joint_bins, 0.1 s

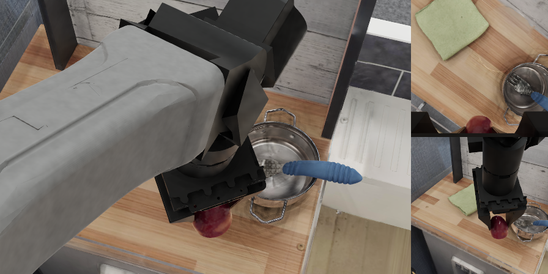R joints -14 77 49 -48 -13 -50, 230 -54 74, 28 16 -95, 60 -80 4, 34. Camera -11 -123 606, 50 15 -85, 29 -96 0

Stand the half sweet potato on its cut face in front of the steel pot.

114 141 138 121 127 97 105
